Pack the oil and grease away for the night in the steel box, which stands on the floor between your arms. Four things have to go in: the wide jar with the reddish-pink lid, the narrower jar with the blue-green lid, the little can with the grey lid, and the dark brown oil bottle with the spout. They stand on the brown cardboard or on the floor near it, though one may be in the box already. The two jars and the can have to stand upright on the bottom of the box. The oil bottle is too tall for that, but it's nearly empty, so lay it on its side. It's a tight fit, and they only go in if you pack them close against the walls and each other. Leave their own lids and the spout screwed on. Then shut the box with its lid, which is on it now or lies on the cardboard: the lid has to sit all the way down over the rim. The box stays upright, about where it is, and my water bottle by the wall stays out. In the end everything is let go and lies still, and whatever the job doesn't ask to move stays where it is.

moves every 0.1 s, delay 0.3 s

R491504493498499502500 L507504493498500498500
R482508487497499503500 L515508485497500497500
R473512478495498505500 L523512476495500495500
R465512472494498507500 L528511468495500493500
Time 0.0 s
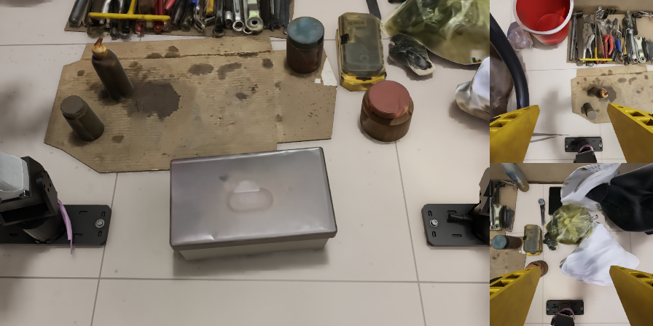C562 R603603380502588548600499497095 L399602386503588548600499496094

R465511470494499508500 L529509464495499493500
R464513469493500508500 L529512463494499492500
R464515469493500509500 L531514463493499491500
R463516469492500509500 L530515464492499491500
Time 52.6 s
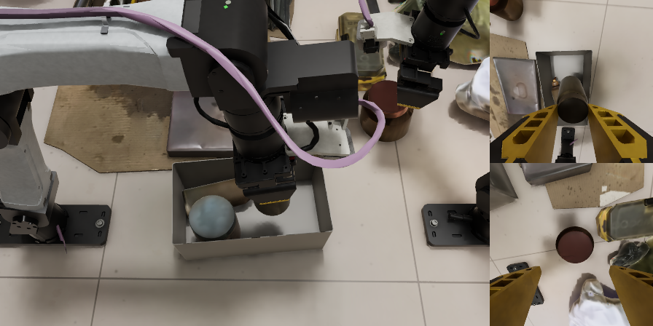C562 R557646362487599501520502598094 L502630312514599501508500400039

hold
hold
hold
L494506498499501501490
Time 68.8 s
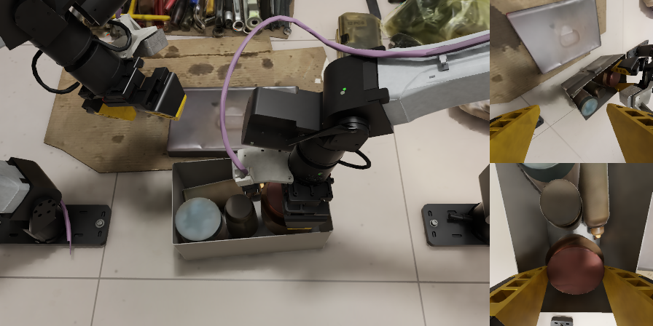C562 R509657316478598499493500600070 L460635340546588492582454467093

hold
R502500500
R502500500
hold
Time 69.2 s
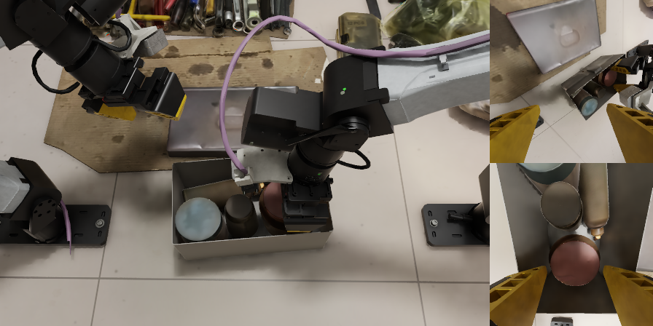C562 R508657316477597499493500600078 L460635340546588492582454467093

R502492500500500500504 L500506508499497499500
R502484500 L501513515498494498500
R502473502499502500500 L502522524496491497500
R500464505498505501500 L505526529495491496500
R501465506498506501500 L508523529496492495500
R504478510496511501500 L510522531497493493500
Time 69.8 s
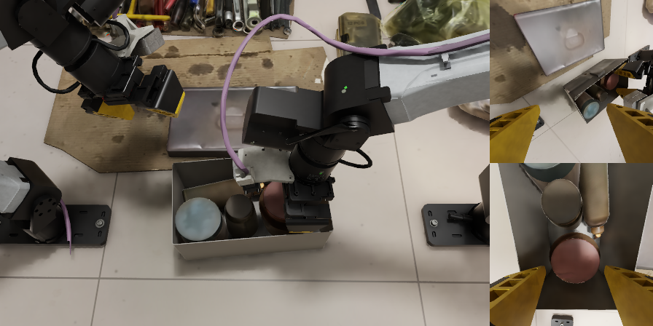C562 R509656316478598498493500600081 L459638343546589493585454472093

R507491512494514500500 L511522532498492492500
R507498514492516500500 L510523532497492493500
R505500516491519501514 L511527529498493493500
R504500516490521502514 L512530527498493493500
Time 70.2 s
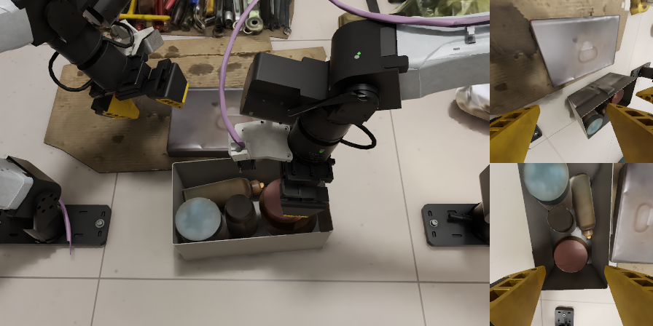C562 R507646318474597498497501600081 L458646350547588493587453484093

R503501512492517502507 L511524520499494494500
R502500513491519503500 L512523515499496494500
R500501515490521504500 L513522512501497494500
R500500520489525504500 L512522508500498495500
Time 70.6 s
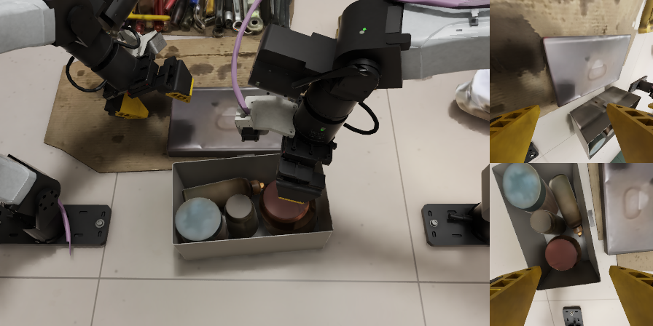C562 R509646324473596496515508598094 L459656359550587494586450494093

R500500522489526505500 L510519505500498496500
R499501521489526505500 L510508505501499496500
R500502521488526505500 L509502504501499496500
R499503521488526506500 L507499503
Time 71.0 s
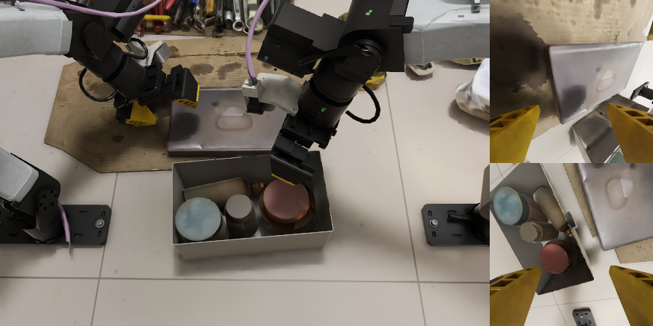C562 R510646330470595494535517592094 L460665362551586495586449498093

R498505522488527506500 L506500500
R498507522488527506500 L505501498
R497507522489527506500 L505501497
R497509523489526506500 L503501498
